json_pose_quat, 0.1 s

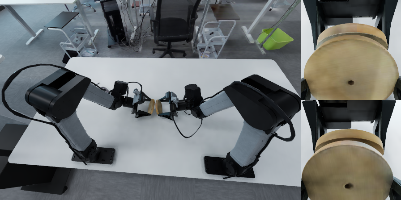R 261 -3 48, -1 95 -31, 100 1 -2, 90. L 262 63 46, 0 -94 -34, -100 0 1, 90. Camera -27 9 620, 50 8 -86, 8 -100 -4
{"right": {"position": [0.261, -0.003, 0.048], "rotation": [0.422, -0.574, -0.571, -0.407], "gripper": 0.090}, "left": {"position": [0.262, 0.063, 0.046], "rotation": [0.409, 0.583, -0.576, 0.401], "gripper": 0.090}}

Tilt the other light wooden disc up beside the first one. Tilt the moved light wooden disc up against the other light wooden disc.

{"right": {"position": [0.262, -0.002, 0.048], "gripper": 0.098}, "left": {"gripper": 0.098}}
